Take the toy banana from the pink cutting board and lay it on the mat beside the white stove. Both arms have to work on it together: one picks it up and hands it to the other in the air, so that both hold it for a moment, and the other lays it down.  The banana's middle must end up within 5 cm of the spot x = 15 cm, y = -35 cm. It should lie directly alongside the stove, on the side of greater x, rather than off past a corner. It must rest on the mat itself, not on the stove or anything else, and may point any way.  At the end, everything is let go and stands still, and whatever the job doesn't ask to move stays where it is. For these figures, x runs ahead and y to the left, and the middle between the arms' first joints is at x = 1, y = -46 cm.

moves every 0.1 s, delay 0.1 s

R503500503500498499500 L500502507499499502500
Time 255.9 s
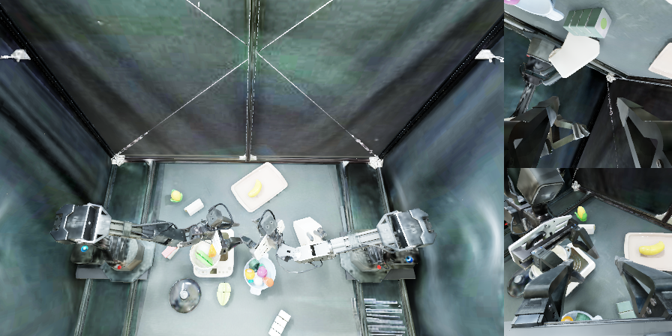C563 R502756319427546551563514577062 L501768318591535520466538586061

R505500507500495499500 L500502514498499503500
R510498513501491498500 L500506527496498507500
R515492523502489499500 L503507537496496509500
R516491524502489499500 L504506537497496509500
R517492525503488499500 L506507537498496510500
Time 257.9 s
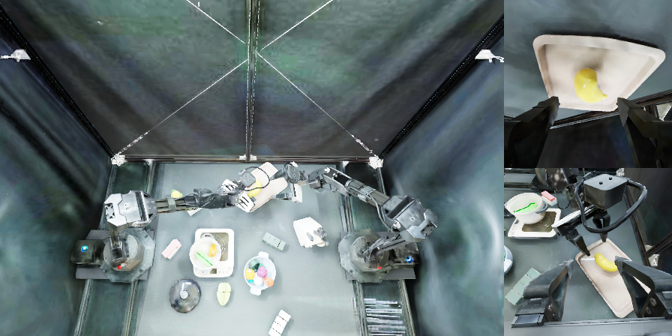C563 R527764360414550495491495599062 L506789364547576544429502570061

R503498516500494504500 L507492502
R501499514500493505500 L506491500
R502498516499493505500 L505491500
R503497515499495505500 L505491500
R502497513500496504500 L505491500
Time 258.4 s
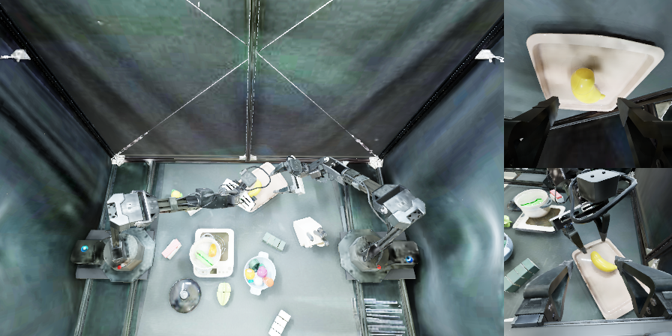C563 R528767365413547484480495598062 L507790365546576546429501570061

R502496512500497504500 L505492499
R501496511500496504500 L504493499
R502496512500496504500 L502495499
R502496511501497504500 L502495499
R501495509501499503500 L501496500
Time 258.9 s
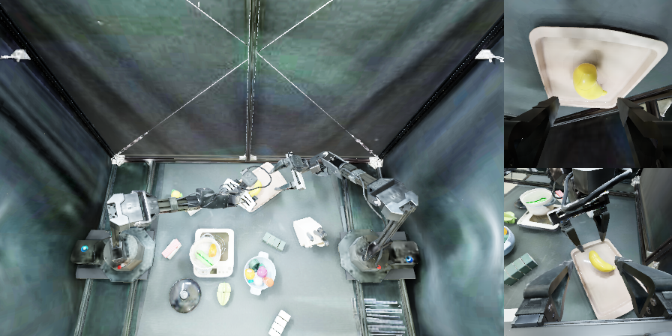C563 R529768368413544478473495596062 L508789365547576546429501570061

R500493506 L501497500
R500492505 L500497500
R500493505 L500498500
R500493505
R500493505
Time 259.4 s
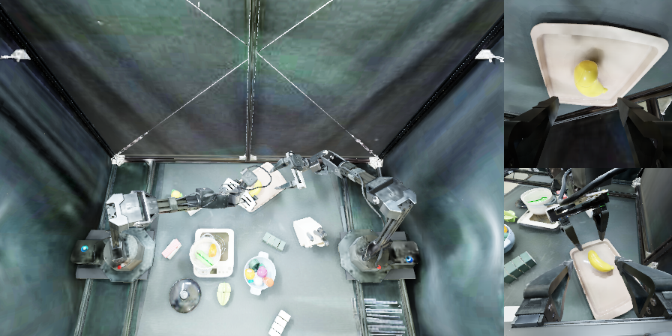C563 R529768369413543477472495596062 L508788365547575546429501570061

R500496503
R500497501
hold
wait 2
L501506500
L501513501500501500500
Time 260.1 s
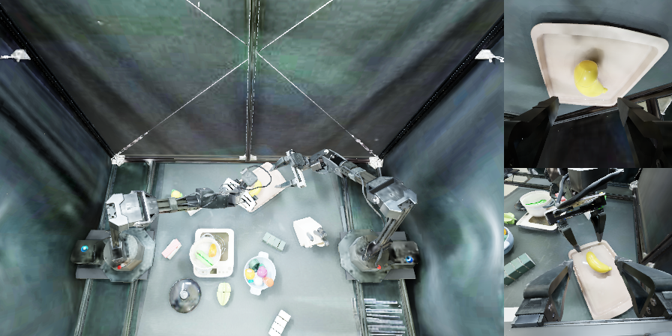C563 R529767370412542478473494596062 L508788365547575546429502570061

L503521502
L502529504500502502500
L501530505499502503500
L500526505499502503500
L499522507
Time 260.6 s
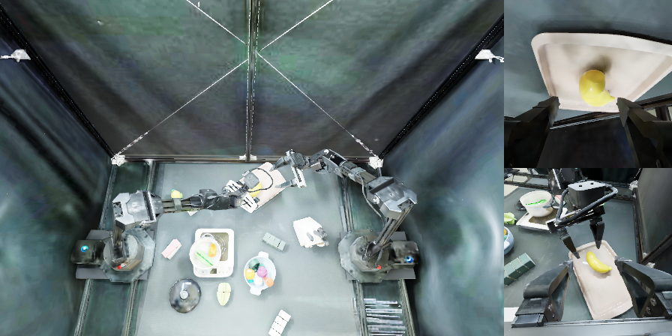C563 R529767370412542478473494596062 L511793365549575545431503572061

L499517507
L500514506
L500515507
L500516507
L500516507
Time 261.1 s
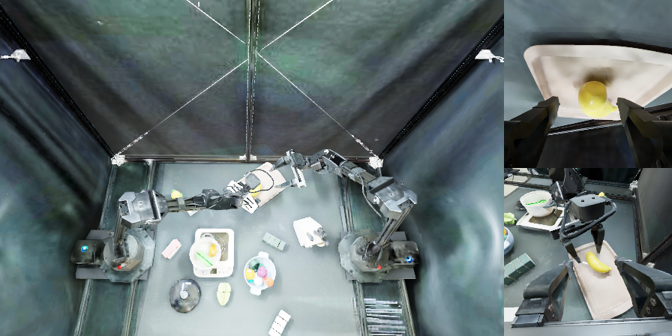C563 R529767370412542478473494596062 L512797366549575544432502573061

L499514506
L498511505
L497508505
L497508505
L497508505
L497509504
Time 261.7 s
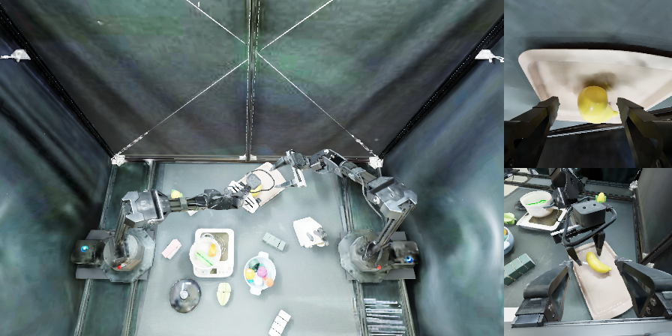C563 R529767370412542478473494596062 L512799367549575544432502573061

L498506504
L499504502
hold
hold
hold
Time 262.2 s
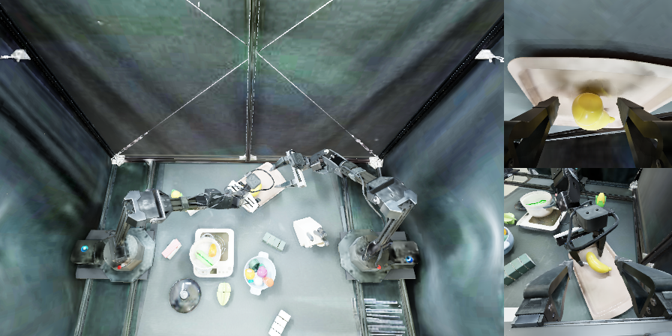C563 R529767370412542478473494596062 L512801368548576544431502572061

hold
L500500500500501500460
L500500500500501500460
L499500500500500500460
L499500500501500500470
L499500500500500500471
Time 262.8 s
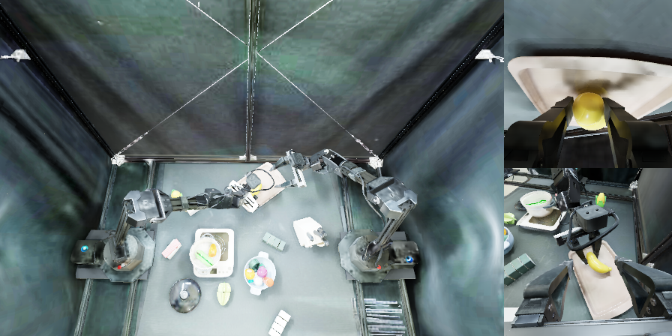C563 R529767370412542478473494596062 L512801368549575544431502573029

L499500499500500500472
L499500499500500500472
L499494499
L499488499501501499490
L498481499503504504490
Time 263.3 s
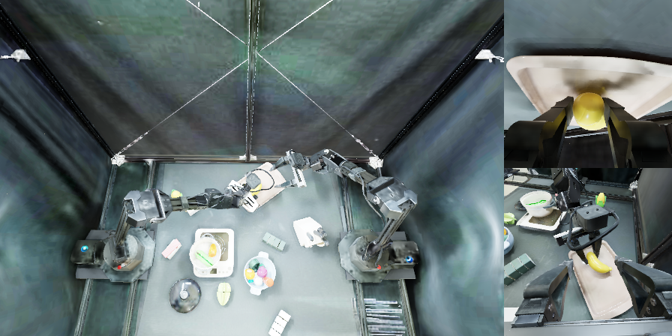C563 R529767370412542478473494596062 L512801368548575544431502573029

L498475499505508509490
L498471499504510512490
L500467498502511511490
L499467497499513510490
L498468497497514509490
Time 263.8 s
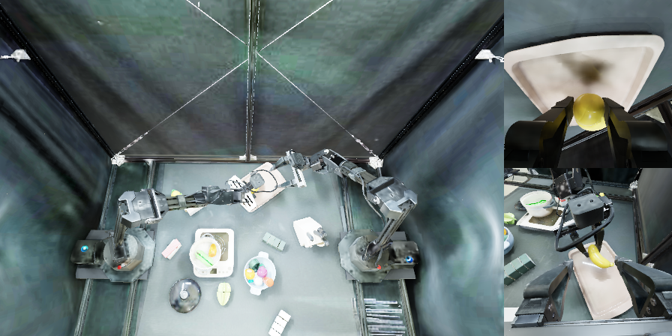C563 R529767370412542478473494596062 L509795368540582542445485582028

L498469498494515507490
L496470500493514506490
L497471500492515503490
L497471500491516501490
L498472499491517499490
